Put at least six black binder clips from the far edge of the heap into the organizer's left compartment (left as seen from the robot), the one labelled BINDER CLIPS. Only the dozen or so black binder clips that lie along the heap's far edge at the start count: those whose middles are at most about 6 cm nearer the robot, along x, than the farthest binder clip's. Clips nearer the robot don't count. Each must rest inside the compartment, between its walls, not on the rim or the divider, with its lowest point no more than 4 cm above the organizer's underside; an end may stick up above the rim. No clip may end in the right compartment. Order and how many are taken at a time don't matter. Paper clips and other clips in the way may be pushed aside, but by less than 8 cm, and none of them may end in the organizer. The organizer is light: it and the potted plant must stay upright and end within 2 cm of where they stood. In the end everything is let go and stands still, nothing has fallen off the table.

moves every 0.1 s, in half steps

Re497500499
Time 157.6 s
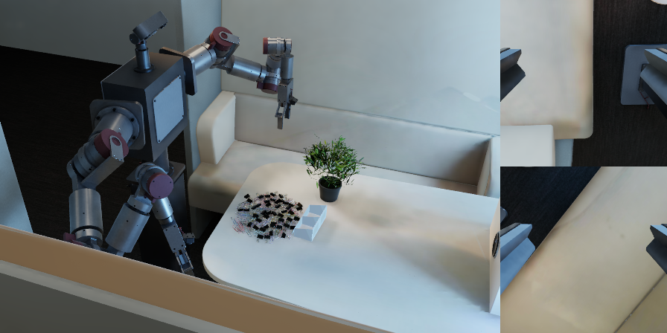C535 R454801525526596491533483407082e403757495 L532802747498600501465500406082e521755792

R499502503504500501500e489498498 L499500496
R493506505507502502500e477498495 L499500496
R489508504509504501500e465494491
R486508503511504500500e456490488
R484508502511506502500e447484487 L501502496
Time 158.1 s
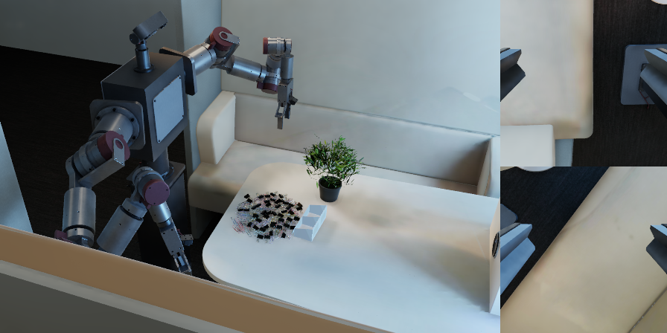C535 R453803526526597498531489406082e396755493 L532802747498600501465500407082e521755792

R481506500512508504500e444476486
R484502497513508502500e438468486
R488498496513508500500e434460487
R489496493513508500500e436450487
R497488491513508500500e442440487
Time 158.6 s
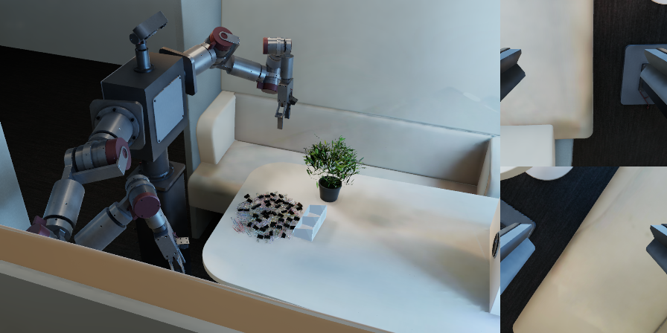C535 R451802526527596507524501403082e381746490 L532802747498600501465500406082e521755792

R500486489511510500500e451430488
R511480490508508497500e462422490
R521478493507506495500e471418491
R528478496507504495500e487416492
R537478502508502497500e502414495
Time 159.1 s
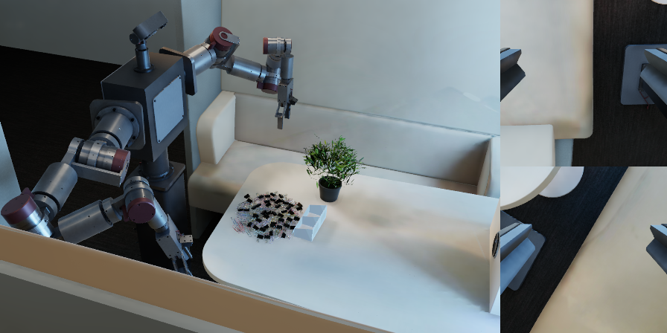C535 R457795525532594513519508402082e373727488 L532802747498600501465500406082e521755792

R546480509508500497500e518416496
R553482517507498495500e529422498
R558486526506498494500e538430499
R567488534506496494500e547440502
R566494542509494495500e556450503
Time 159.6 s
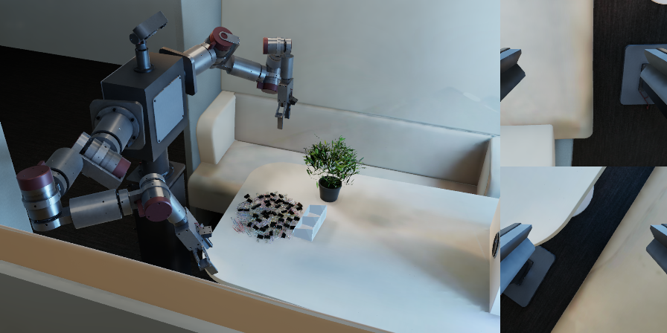C535 R473790531538590520521513403082e382709487 L532802747498600501465500406082e521755792

R560506549511496496500e559462505
R559508553511496496500e559472505
R555510555511496496500e560480506
R550514552512496498500e555488506
R545514550512496498500e551496505
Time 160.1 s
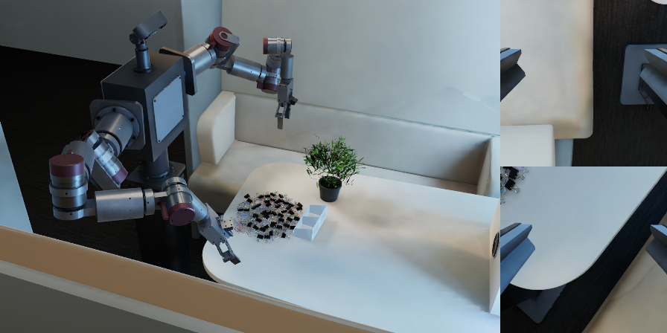C535 R488791544540586531525522406082e395703489 L532802747498600501465500406082e521755792

R538514546510498499500e542500506
R528512537508500497500e534502505
R520510527508500497500e522504503
R512506517e513502502
R505502507e507502502
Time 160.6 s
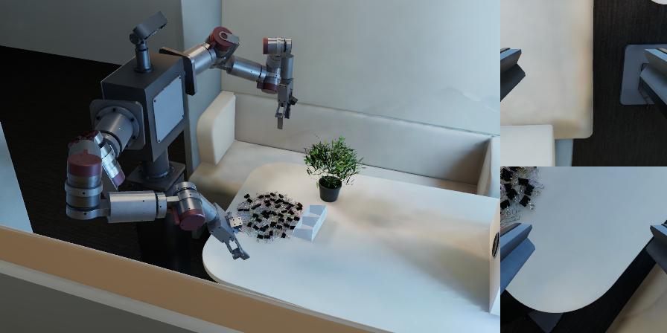C535 R493793551541584536526527407082e402703490 L532802747498600501465500406082e521755792

hold
hold
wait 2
R506500500498500501500e509498501
R521502495492498501500e528496507
R541502490484496502500e552494515
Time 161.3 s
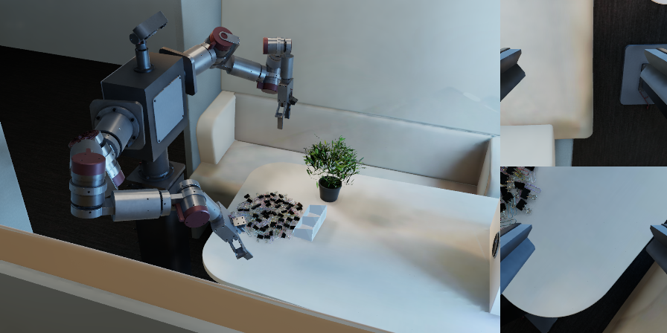C535 R497793550541585533526524406082e407703491 L532802747498600501465500406082e521755792

R562502491477496500500e576496524
R583500500474496499500e596500536
R596498513472498499500e612506552
R607496532474502499500e623516567
R613494555478506497500e627528582
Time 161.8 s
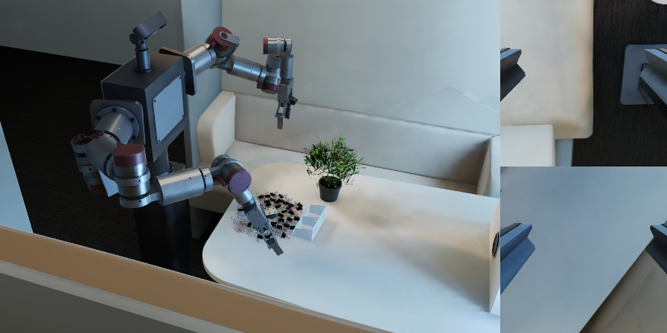C535 R521791551543590512524501403082e432705503 L532802747498600501465500406082e521755792

R606498577484512497500e622540599
R590506598491518499500e613552610
R565518613497524503500e600562621
R536532621503530509500e584568629
R507544621507532514500e563570630
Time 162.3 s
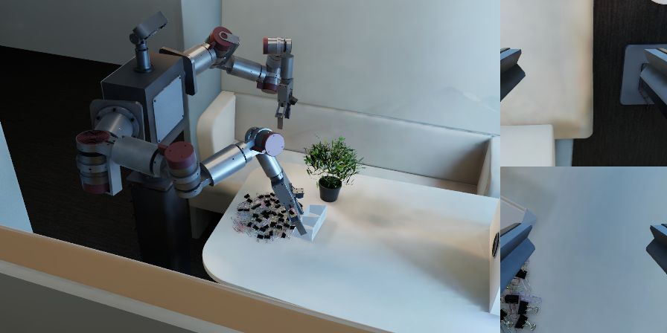C535 R539794575542591498499498400082e457718532 L532802747498600501465500406082e521755792

R477554616509532518500e545568626
R455560607508532523500e529562617
R440560593506528523500e516552605
R434552578505524521500e505542585
R444540558504516518500e501530563
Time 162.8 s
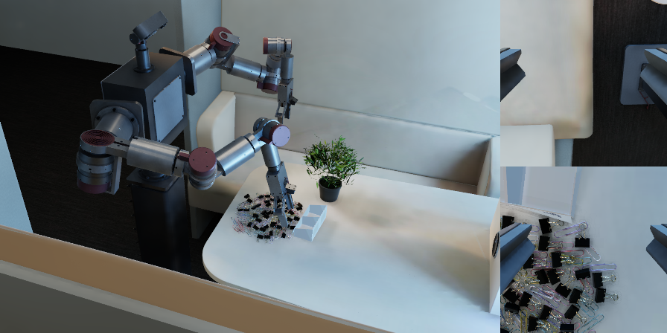C535 R528807597524597494472501404082e463731557 L532802747498600501465500406082e521755792

R464524536502508512500e499516539
R486510515500504506500e500506519
R498502505
hold
hold
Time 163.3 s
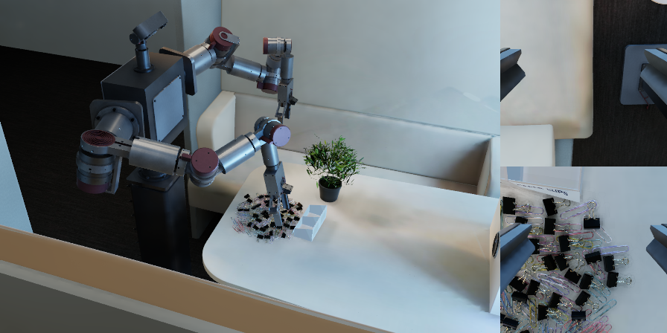C535 R525809600520598494469500405082e463733562 L532802747498600501465500406082e521755792

hold
R501510497499498498460
R505522496499498498460
R506530494500498500460
R505526496500498500474
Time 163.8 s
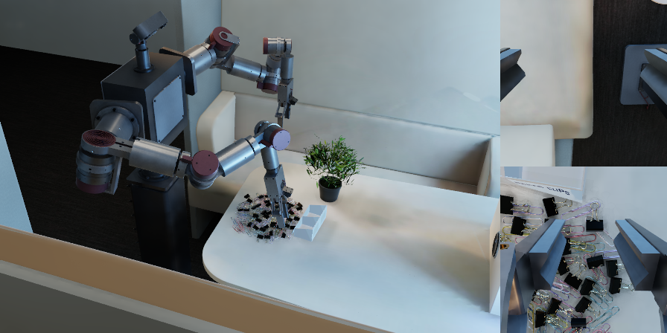C535 R526813601520598495471501404035e463735562 L532802747498600501465500406082e521755792

R503524497500500500488
R505526496
R505530496
R503524497500498500500
R501524497
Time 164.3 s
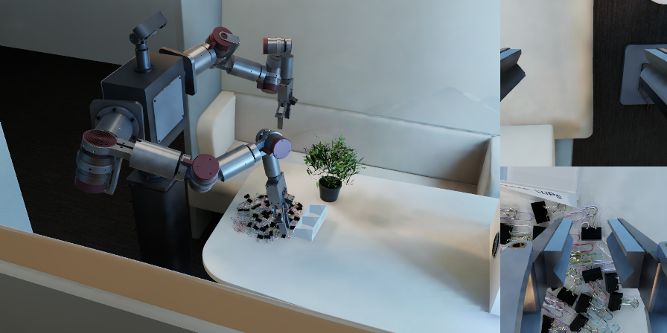C535 R527818599520598495471501404028e462738561 L532802747498600501465500406082e521755792

R501528497
R499522498
R498516501
R500516500
R500512500
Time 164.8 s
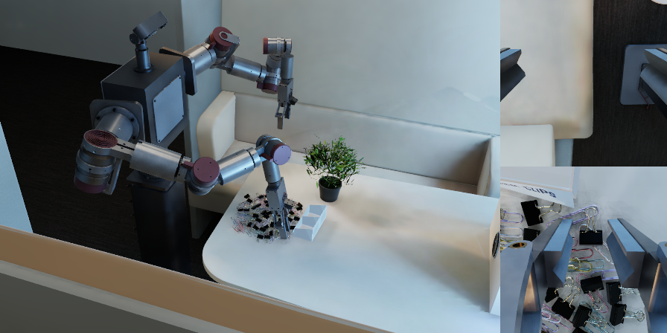C535 R527824599520598495471501404028e462740562 L532802747498600501465500406082e521755792

R500508500
R500504500500500500480
R500500500500500500480
R500500500500500500488
R500500500500500500491
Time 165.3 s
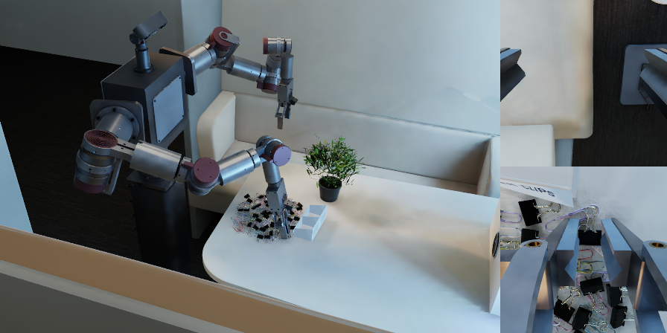C535 R527824599520598495471501404017e462740562 L532802747498600501465500406082e521755792

R500500500500500500491
R500500500500500500491
R498488501
R496476501
R500442500
R504414499
R506440498
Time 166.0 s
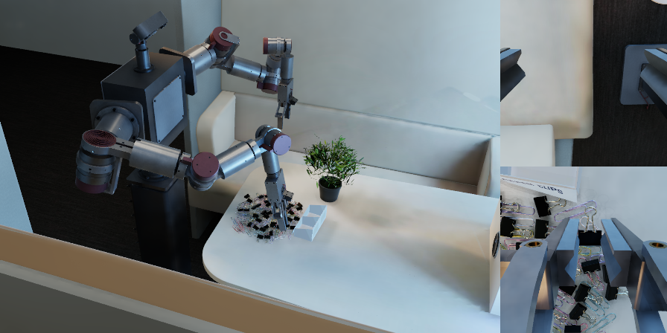C535 R526815599519598494472500404017e463736562 L532802747498600501465500406082e521755792

R504480499
hold
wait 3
R512502511503500497490e499502503
R540506541512502487490e498504507
R570510573524504479490e498510511
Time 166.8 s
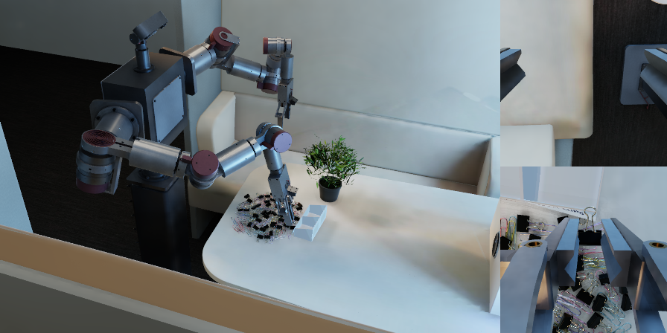C535 R533812604527596500471509405017e463735562 L532802747498600501465500406082e521755792

R588506588529506475490e496512514
R589498589531508474490e497512516
R576490577528506477490e498512511
R548492547518504485490e498508507
R517498519506502494490e499504503
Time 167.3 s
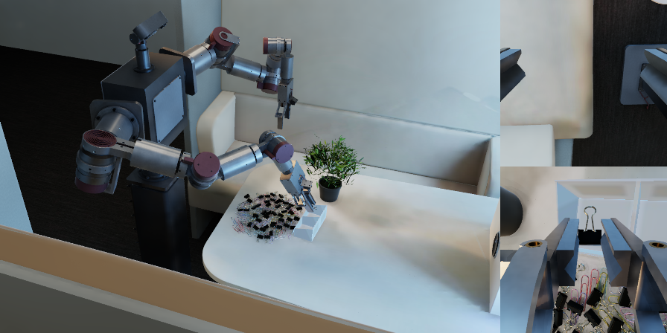C535 R551811621544588519470534411017e462737565 L532802747498600501465500406082e521755792

R504500505
hold
hold
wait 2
R503512503
R506524504
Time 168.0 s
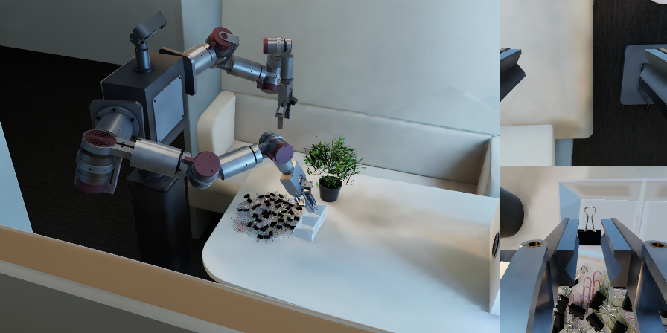C535 R552812622545587519470534411017e462737565 L532802747498600501465500406082e521755792

R504524505
R506522504
R508524504
R506526506
R504520505
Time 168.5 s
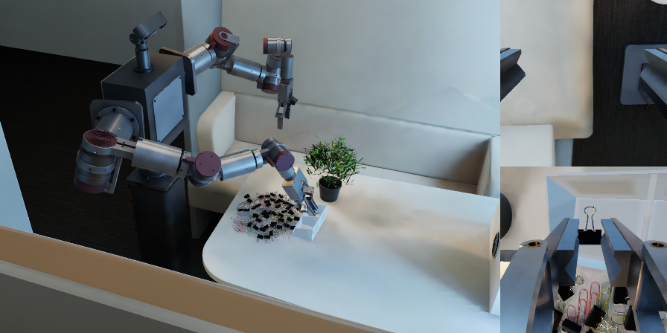C535 R553819622545588518470534411017e462739569 L532802747498600501465500406082e521755792

R501508504502500499514
R498502501502500499509
R499502498500500500506
hold
hold
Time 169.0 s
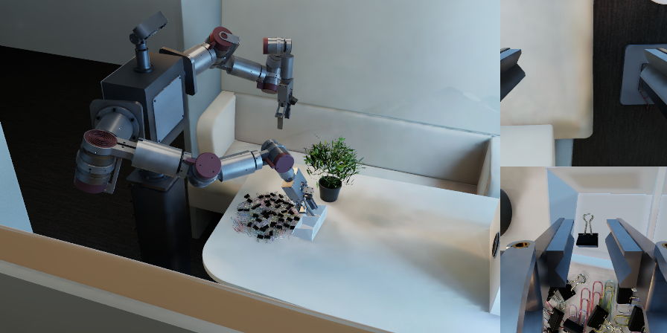C535 R553820624545587519470535411026e462739569 L532802747498600501465500406082e521755792

hold
R496486499
R492472496
R488450491
R483436489
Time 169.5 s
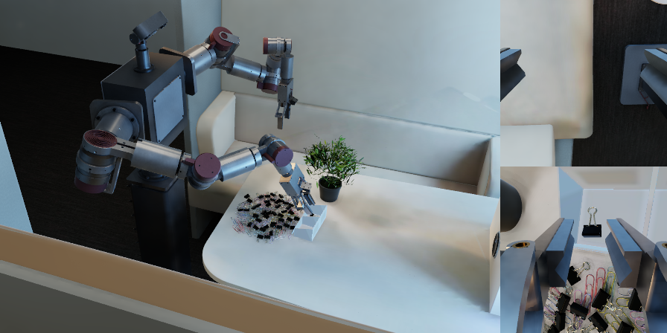C535 R551815624544588520470535411026e462739566 L532802747498600501465500406082e521755792

R492458490
R500488494
hold
hold
hold
R501500502498498501500e499498504
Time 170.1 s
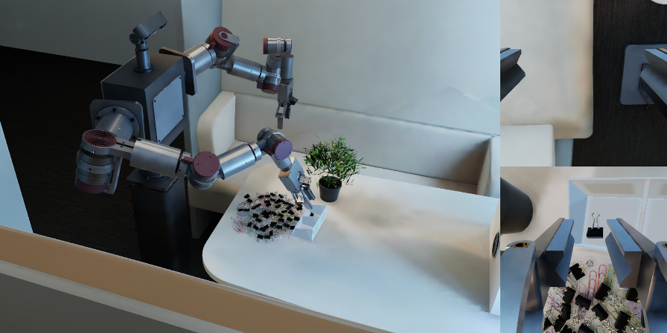C535 R550809622545587519471535411026e463737564 L532802747498600501465500406082e521755792

R497504510495488498500e500502506
R493508522490474495500e498506507
R490508531487464492500e498508511
R486514539484458491500e496510514
R483516542481450490500e495512517
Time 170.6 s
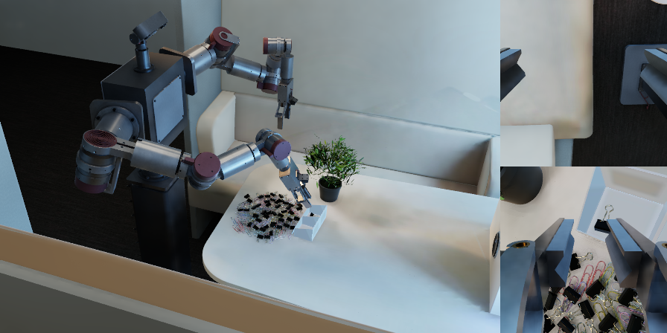C535 R548811628544587522501524403026e462738566 L532802747498600501465500406082e521755792

R482514545481448490500e496512518
R482516545481448488500e494512519
R483514547481450488500e494512519
R483512542483454489500e494512519
R483510536486462490500e496510512
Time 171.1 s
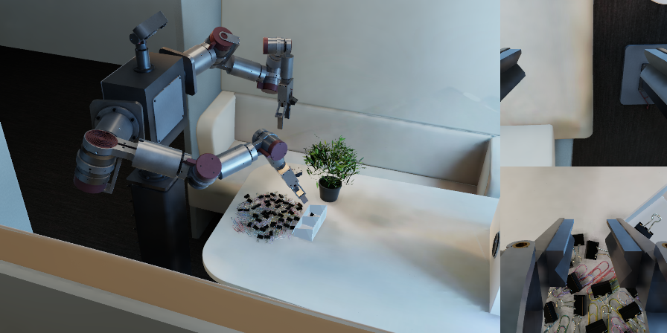C535 R544815638543587526546504411026e461741570 L532802747498600501465500406082e521755792

R486508526491472493500e496508508
R493504517494482496500e498504505
R498504505497494499500e499502504
R499500503
hold
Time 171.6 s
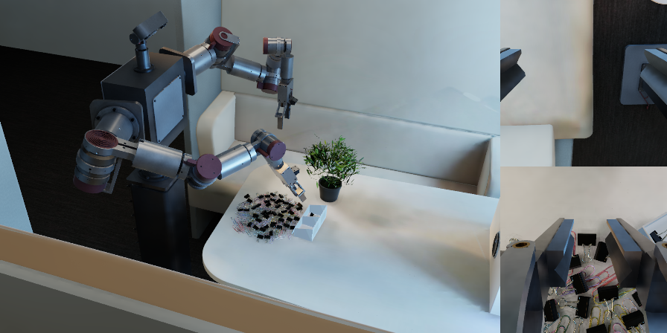C535 R543816641542586528555500417026e460742571 L532802747498600501465500406082e521755792

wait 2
R504510505
R507522508
R506526511
R503516508
R500514506
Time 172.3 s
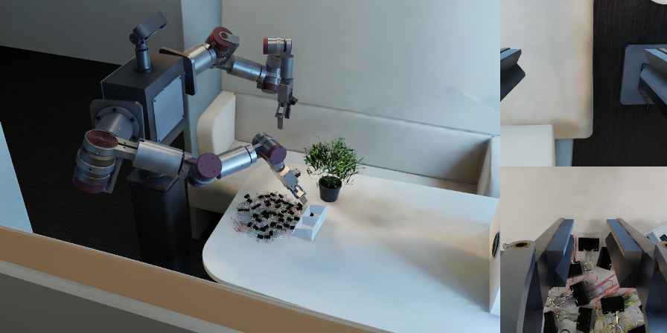C535 R544820643542586528555499417026e460743575 L532802747498600501465500406082e521755792

R501520504
R501522502
R498520501
R498512501
R500508500
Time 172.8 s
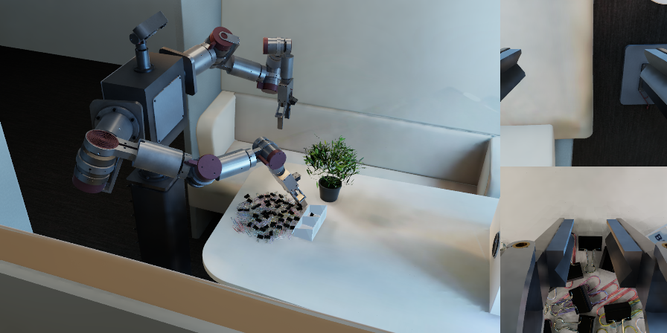C535 R544824643542586528555499417026e459744576 L532802747498600501465500406082e521755792

R500502500500502500482
R500500500500502500482
R498500501500500500489
R500502500500500500491
R500500500500500500491
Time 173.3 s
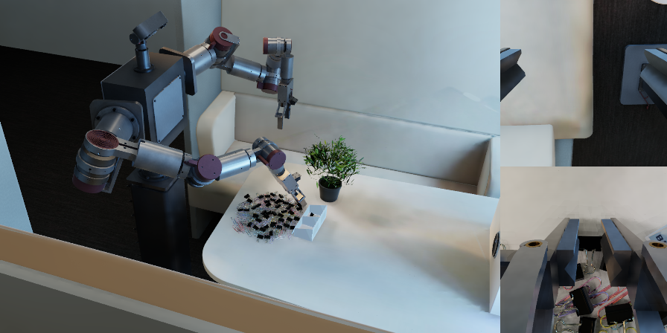C535 R544824643543586528555500416017e459744576 L532802747498600501465500406082e521755792

R500500500500500500491
R497490499
R495478498
R499444498
R506414500
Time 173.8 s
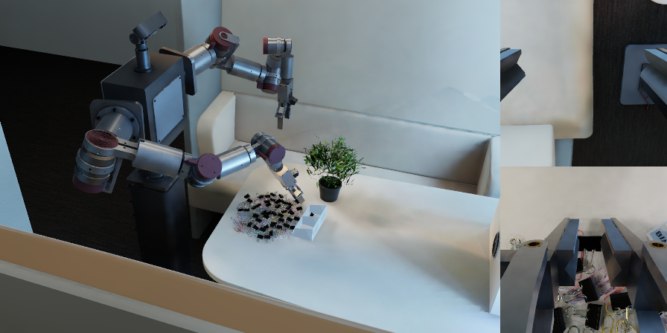C535 R542818644541587528555500417017e460743575 L532802747498600501465500406082e521755792

R509438501
R504478501
hold
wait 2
R522506454501514504490e505494483
R562510370508542510490e511478454
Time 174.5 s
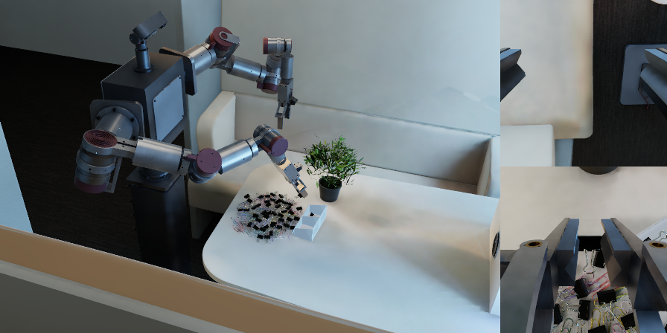C535 R545812642542587527552502415017e461739574 L532802747498600500465500406082e521755792

R571506346510550509490e513474447
R541498411503526503490e506486468
R511498477
hold
hold
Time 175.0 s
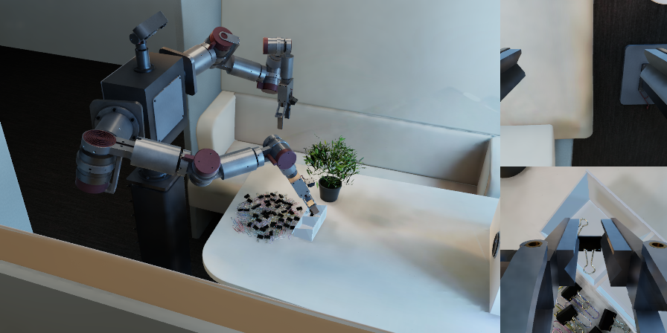C535 R554814621543588520532506405017e463736567 L532802747498600500465500406082e521755792

hold
R499510504
R501522508
R501518508
R502518506
R503522503
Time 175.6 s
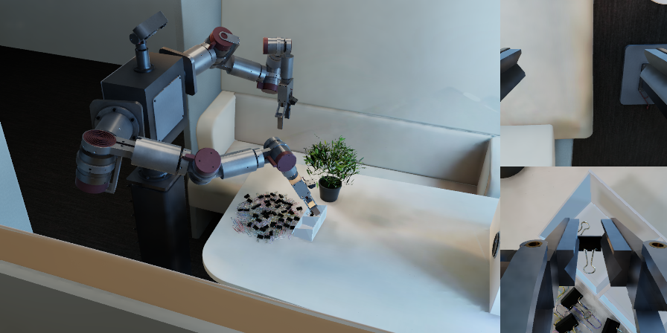C535 R555817622544587520532506406017e462736569 L532802747498600500465500406082e521755792

R501524504
R499514503500500500514
R498506501500500500509
R500500500500500500507
hold
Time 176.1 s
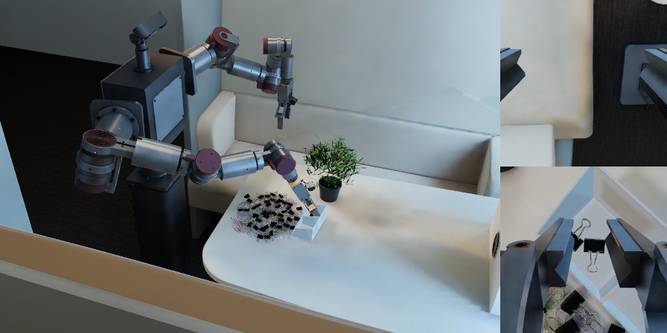C535 R555819622544587521532506406026e462737570 L532802747498600500465500406082e521755792

hold
hold
R497488499
R497472497
R496452495
R496438495
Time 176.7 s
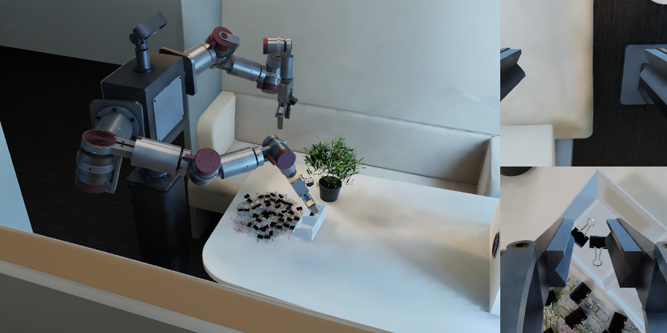C535 R553814623543588521533507406026e462736568 L532802747498600500465500406082e521755792

R499460496
R501486497
hold
hold
hold
R491504503501494502500e499508492
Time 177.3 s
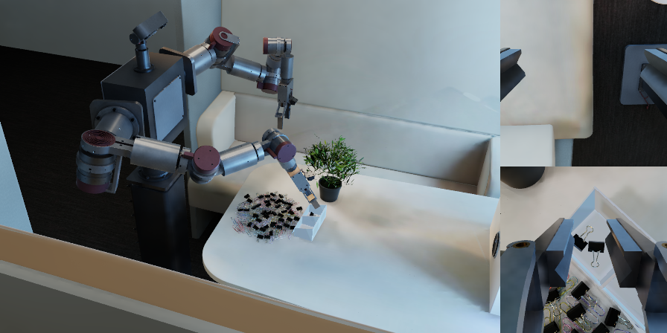C535 R553809623544587521534506406026e463735566 L532802747498600500465500406082e521755792

R464512517501478502500e497524473
R433522528499460503500e492542454
R413530524496452501500e488550447
R411528519499456503500e486548448
R435522508499470503500e487532464
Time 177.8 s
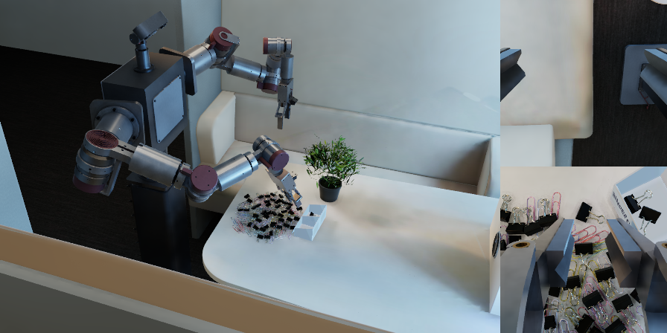C535 R536814629533588533564505424026e461743557 L532802747498600500465500406082e521755792

R473512501501488502500e495514485
R496504499
hold
hold
hold
R503510503496500501500
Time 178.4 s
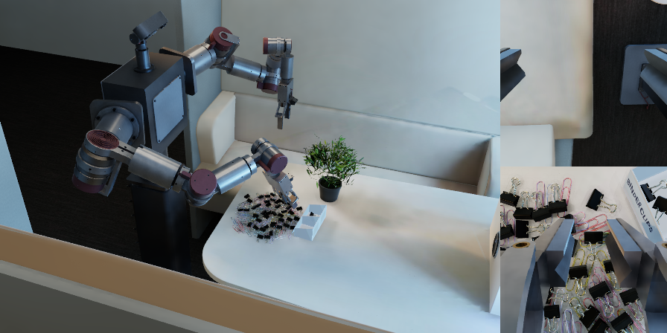C535 R533816629531589534566505426026e460745556 L532802747498600500465500406082e521755792

R506520506495500504500
R505524513495500504500
R502516512
R501514508
R501520504499500503500
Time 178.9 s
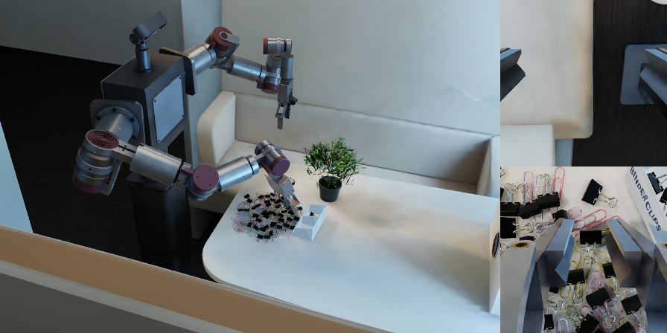C535 R534821630529591531566505425026e461745561 L532802747498600500465500406082e521755792

R501522502
R499518504
R499512503
R498508501
R500502500500500500482
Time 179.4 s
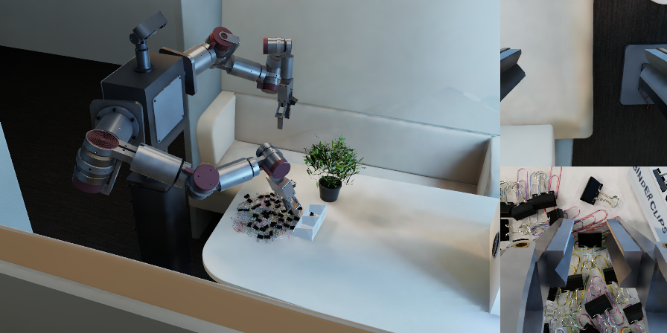C535 R535824630529591531566505425022e460745562 L532802747498600500465500406082e521755792

R500500500500500500482
R500500500500498500489
R500502500500498500491
R500500500500500500491
R500500500500500500491
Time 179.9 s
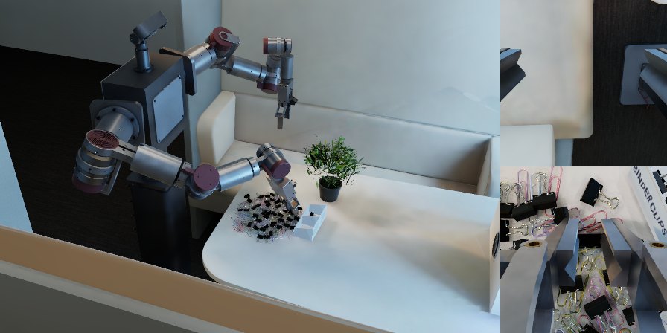C535 R535823630528591531566505425017e461745562 L532802747498600500465500406082e521755792

R499490498
R496478495
R499442498
R504412501
R508438504
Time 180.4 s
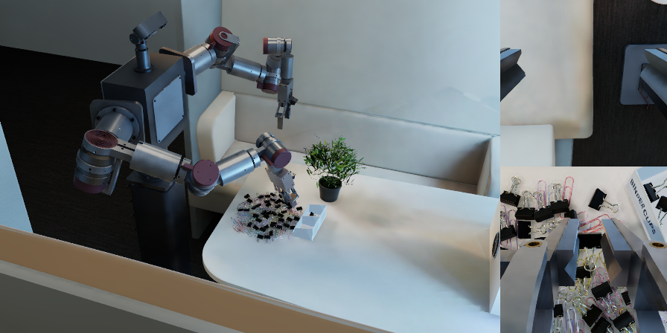C535 R534813631528591531567505426017e462741562 L532802747498600500465500406082e521755792

R504478501
hold
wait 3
R506500500501498497490e499502498
R518502498500492494490e499500498
R533506492500486489490e502494499
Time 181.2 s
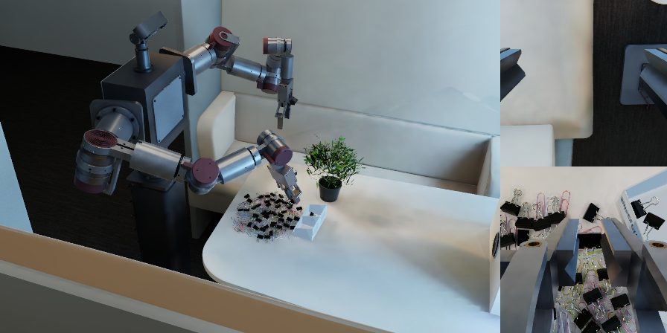C535 R537812631529590533570503429017e462739561 L532802747498600500465500406082e521755792

R547506488502482487490e501492497
R558504477498480484490e502490499
R563502474498482482490e503490501
R558500471498486482490e502490499
R548500473497490486490e501492497
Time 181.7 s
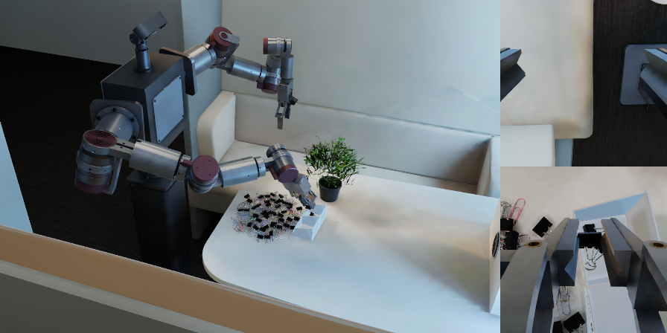C535 R551814624536586537581490442017e462738561 L532802747498600500465500406082e521755792

R529498481499494490490e500494500
R513498493e499498498
hold
hold
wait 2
R501512502
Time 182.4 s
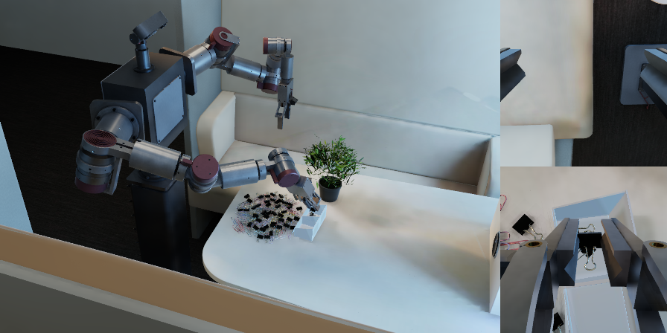C535 R554814622539584537581487443017e463737560 L532802747498600500465500406082e521755792

R504524505
R502518506
R500518506
R501522504
R499524504
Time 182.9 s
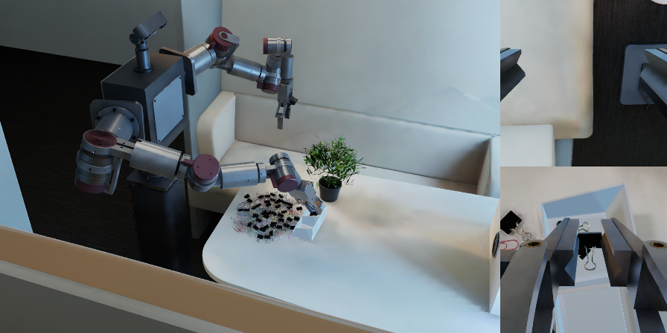C535 R555818622540584537581487443017e462738563 L532802747498600500465500406082e521755792

R499514504
R499504503500500500514
R498500501500500500510
R500502500500500500507
hold
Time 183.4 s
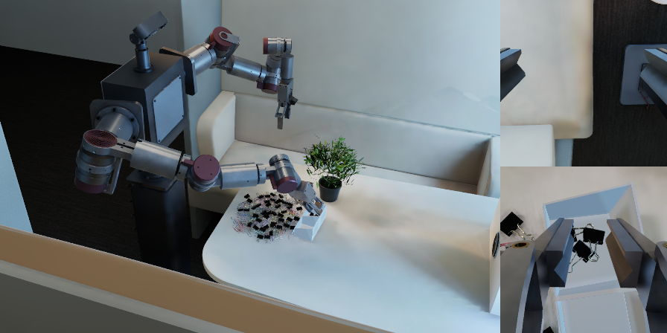C535 R555819623540584537581487443026e462739564 L532802747498600500465500406082e521755792

hold
hold
R499486498
R497472497
R496454495
